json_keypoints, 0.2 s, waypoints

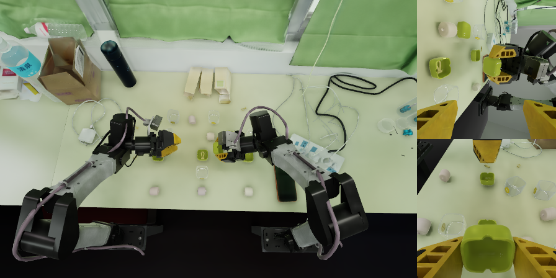R 302 -52 115, 1 88 -48, 100 2 5, 43. L 304 97 153, 13 -94 -31, 5 -31 95, 66. Camera 70 -26 903, 32 1 -95, 1 -100 -1
{"right": {"points": [301.3, -156.9, 172.6, 270.9, -52.3, 113.3, 334.0, -51.0, 116.7]}, "left": {"points": [289.2, 209.6, 190.2, 306.4, 83.3, 193.3, 302.3, 110.0, 111.7]}}

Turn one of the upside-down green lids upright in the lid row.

{"right": {"points": [303.0, -147.7, 195.3, 286.6, -56.0, 115.6, 336.2, -53.9, 123.7]}, "left": {"points": [285.3, 225.6, 207.0, 315.1, 104.1, 187.2, 308.3, 141.2, 115.4]}}
